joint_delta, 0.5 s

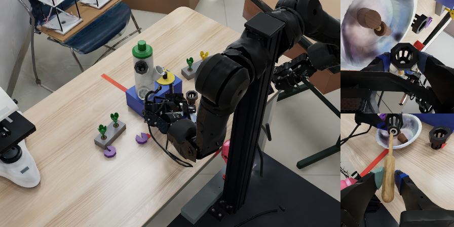R joints -31 45 -26 87 23 22 28, 139 -106 78, 53 70 -48, 68 -69 -27, 16. L joints -10 -8 15 72 -73 25 65, 235 -13 72, 7 -79 -61, 50 -50 70, 40. Camera -372 735 1126, 45 -50 -74, -74 -67 0

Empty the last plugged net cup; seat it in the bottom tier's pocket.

R487512505500499499509484 L500500500500500500500460
